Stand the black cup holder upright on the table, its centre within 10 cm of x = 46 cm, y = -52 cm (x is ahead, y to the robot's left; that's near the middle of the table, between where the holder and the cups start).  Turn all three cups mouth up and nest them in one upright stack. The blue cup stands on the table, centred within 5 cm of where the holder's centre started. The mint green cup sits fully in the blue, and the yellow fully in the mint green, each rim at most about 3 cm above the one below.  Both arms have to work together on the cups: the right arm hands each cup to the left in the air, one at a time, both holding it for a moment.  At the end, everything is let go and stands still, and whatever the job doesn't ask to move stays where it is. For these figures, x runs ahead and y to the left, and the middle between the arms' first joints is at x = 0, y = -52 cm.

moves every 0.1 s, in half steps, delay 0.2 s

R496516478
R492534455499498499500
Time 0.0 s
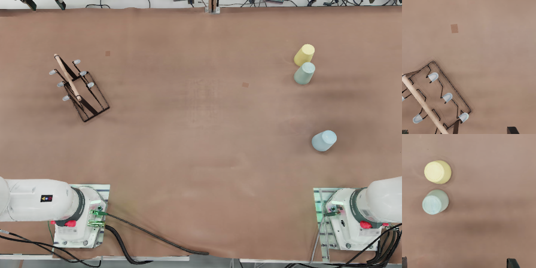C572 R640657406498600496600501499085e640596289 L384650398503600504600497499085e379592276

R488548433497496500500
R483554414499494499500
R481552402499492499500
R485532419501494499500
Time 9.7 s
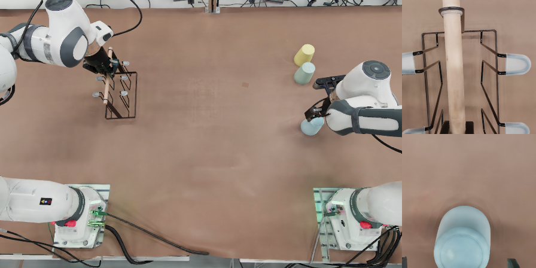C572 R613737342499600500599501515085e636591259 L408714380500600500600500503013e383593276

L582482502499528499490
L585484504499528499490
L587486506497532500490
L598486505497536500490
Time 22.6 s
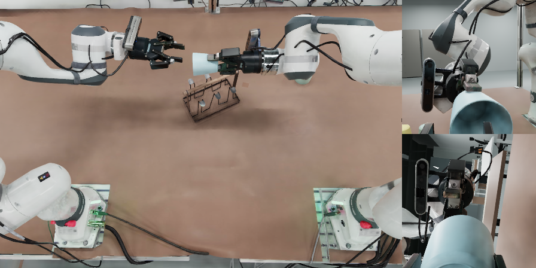C572 R501684373400502499502599512064e616604297 L483680379599503486486500401045e365607307

R484470499506504505490 L507502520500488494500
R486470498506504505490 L507504520500488494500
R489468498506502505490 L507504520500488494500
R487468496507502504490 L506506514498492496500
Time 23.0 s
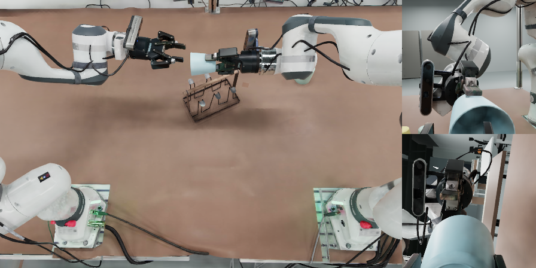C572 R499684373400502499502599512064e616604298 L484679380599502486486500401045e365607307

R490472496507502504490 L505506507
R496478496506502503490 L500504503
R503486497
R507490498
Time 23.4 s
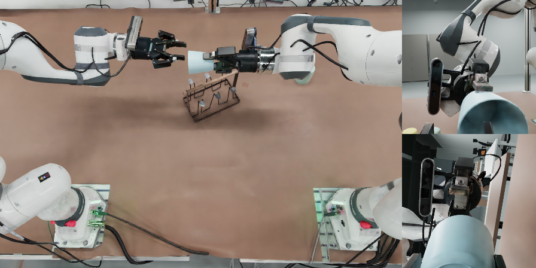C572 R497682373400500500500599514064e615604297 L485680382599500490490500401045e365608308

R510492498
R508494497
R507498495
R505502491
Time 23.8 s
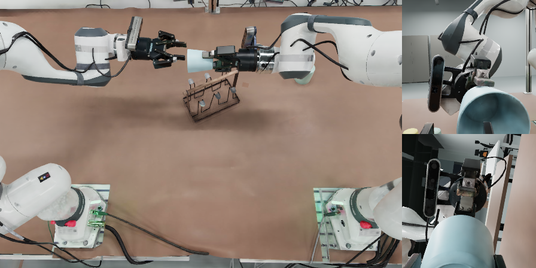C572 R497681373400500500500599516064e615604297 L485680382599500490490500401045e364609309

R505504491
R504504493
R503502497
hold
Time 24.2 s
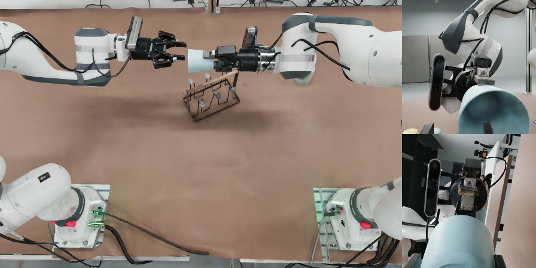C572 R498680373400500500500599516064e616603296 L485680382599500490490500401045e364609309

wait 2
L521500495
L541502491
L553502492
L561504493
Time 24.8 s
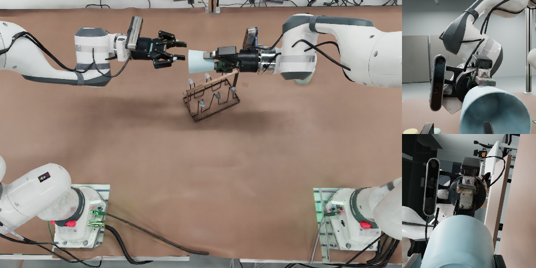C572 R498681372400500500500599515064e616603296 L485680382599500490490500401045e365609309

L547506499
L530504506
L516504509501500499460
L509504511500498497460
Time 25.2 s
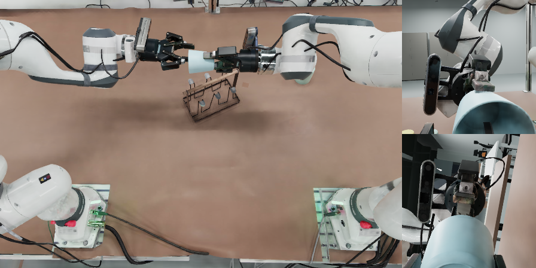C572 R498681372400500500500599515064e616603296 L492680379599501490490500401045e367608309

L508506510500498497460
L507506507500500497473
L509506505500500497488
L509506502500502497495
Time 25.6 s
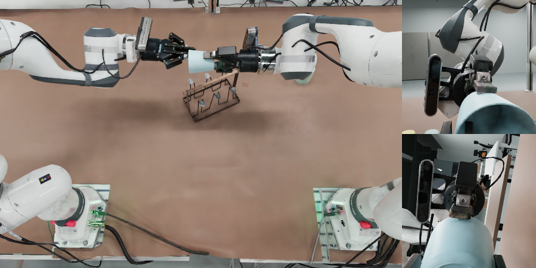C572 R498681372400500500500599515064e616603296 L493679380600502490490501400008e368609309

L507506501
L506504500
R496496499 L503504497
R494494497 L501502496
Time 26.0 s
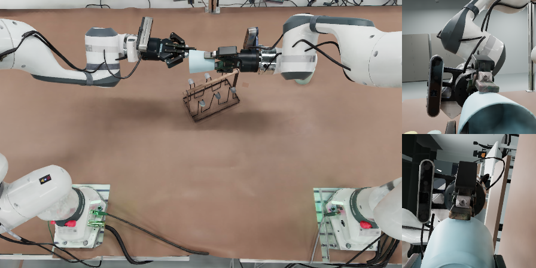C572 R498681373400500501500599515064e616603296 L493680381600501491491501400004e368609310

R493494496 L501500496
R493494496 L501500496
R493494496 L501500496
R493494496 L501500496
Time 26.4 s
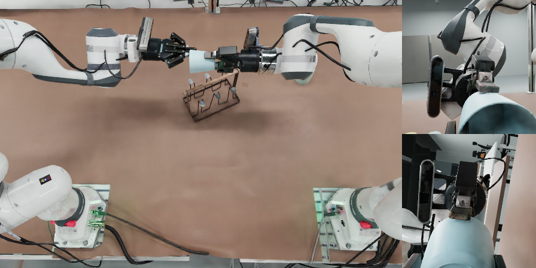C572 R499681373400501501501599515064e616603296 L494680381600500491491501400004e367610311

R522494496501498501521 L470500494
R552494496501498501521 L440500494499502501496
R552494496500498500521 L439500496
R581504500499500489516 L412508499499500513496
R601524502497500476500 L396510495500500524497
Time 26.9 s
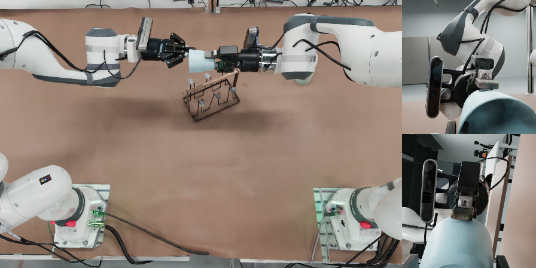C572 R499680373400499500499599515075e616603296 L492680381600499490490501400003e367610311

R616534503497502468500 L385510493502502534497
R601532502494504471500 L402504486503502532497
R599536507494504468500 L400510485503502535497
R599544507491504465500 L399518484502502540497
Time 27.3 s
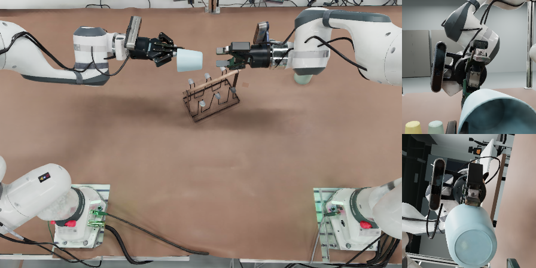C572 R508679374400506499505598518085e620600293 L481682384599504490490499400003e365608308

R607552510492504461500 L390526484502500542497
R591546510491504468500 L404520486502500537497
R593546511493506466500 L402520486502500537497
R596550514493506466500 L396524487502500540497
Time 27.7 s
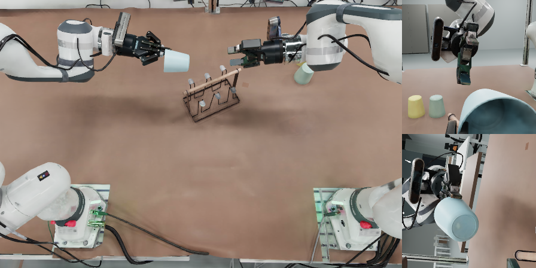C572 R519681376402520499519597518085e625598289 L470685384598518490490498401003e366603301

R604556516492506461500 L386530488501500541497
R590548514493506469500 L403522488500500535497
R594546515493506469500 L400522488500500535497
R597550515493506466500 L397524488500500538497
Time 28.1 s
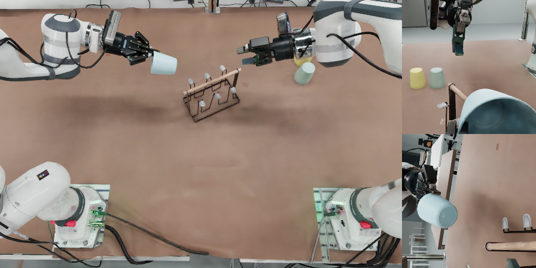C572 R529686379406533500533593517085e627596287 L458689385594533490490497401003e368600296

R606556518492506461500 L388528490501500541497
R589546516494506468500 L403520491500498533497
R590544517494508468500 L401518493500498535497
R593546520496508466500 L398520494499498537497
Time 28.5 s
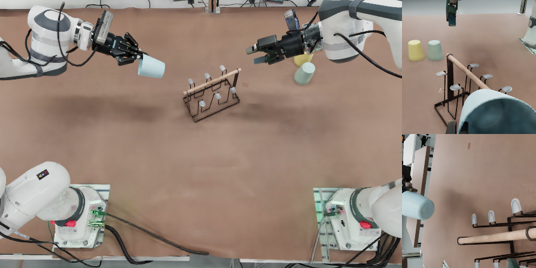C572 R538690381411545500544588516085e629596286 L448693385589544489490496401003e369598293

R603550523494508462500 L387524497501498541497
R587542520494508471500 L404514499502496534497
R589540521494508471500 L401514502502496534497
R593542525494506468500 L395518502502496537497
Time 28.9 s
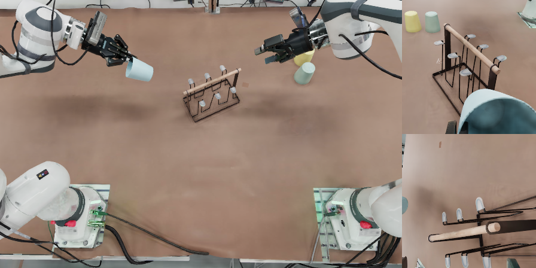C572 R549695384419559500559580516085e630595285 L435698386581558488490494401003e370597291

R602546528495506463500 L386522504502496542497
R586538527497508470500 L402514503502496534497
R586538530497508470500 L401512502502496534497
R591542528496508466500 L397514501502498537497
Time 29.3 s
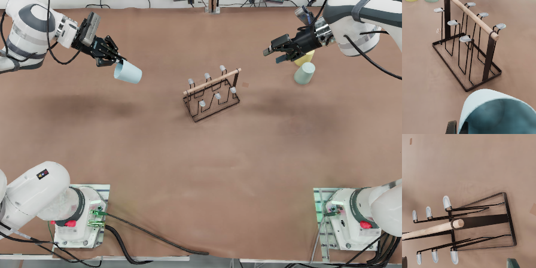C572 R558698386427569500568572515085e631595285 L425701387573567488491493401003e370597290

R601548532495508463500 L386518504503498541497
R585540528496508469500 L404510502502496534497
R586544530496508469500 L402510503502496534497
R591548534497506468500 L397512501502496537497
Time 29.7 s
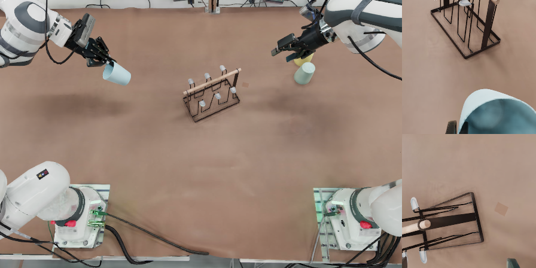C572 R569702390439579501579560514085e632595285 L412706388561578488492492401003e370597290

R601554538495508463500 L387516503502496540497
R584550536496508469500 L405508503503496532497
R587554538496508469500 L405510503503496532497
R590558541496506466500 L400514503502498537497
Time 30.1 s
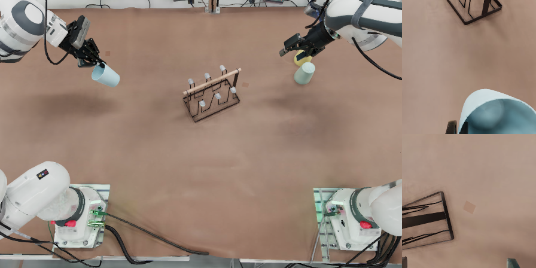C572 R579705392451587501586549514085e632595286 L400710389549586489493491401003e369597290

R598562543497506462500 L391520504502498540497
R584556538496508469500 L410514504501498531497
R583558540497508468500 L411520506501496531497
R588562540498508466500 L407528507502496534497
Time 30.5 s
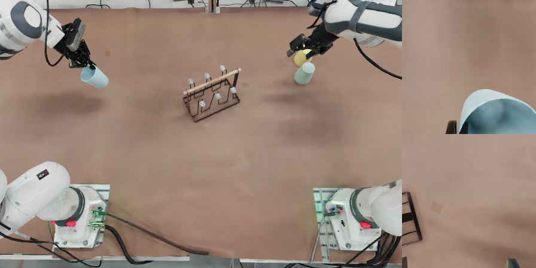C572 R589709395463593501592536513085e632596288 L388714390536593489494490401003e368597290

R597568542498506463500 L398538508500496538497
R581560536499506469500 L417530505500498530497
R578568536497506468500 L422540505501498528497
R577572535498506466500 L424548504501498531497
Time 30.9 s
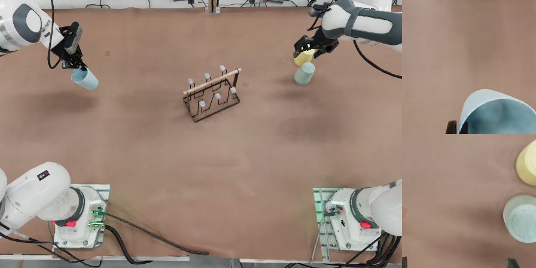C572 R598715398477597501597523512085e631598291 L377718391521597489496490401003e367598291

R575576533498506466500 L424552504503498532497
R568572532499506469500 L432548500501498528497
R554570527497506476500 L449544500501498520497
R542566522499506483500 L459536498502496515497
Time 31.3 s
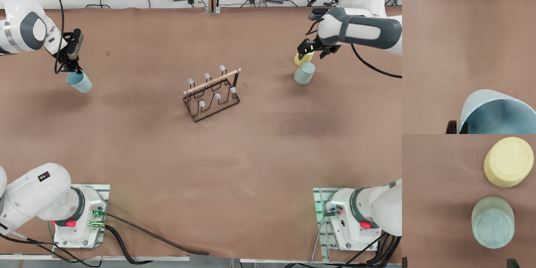C572 R606721401489599500599511511085e629600296 L368726392508599489497490401003e365600295

R534560520499506486500 L467530497503496511497
R532554515501504487500 L470522497502498510497
R530548514499504489500 L471516496502498510497
R530544514501504490500 L471512496502498510497
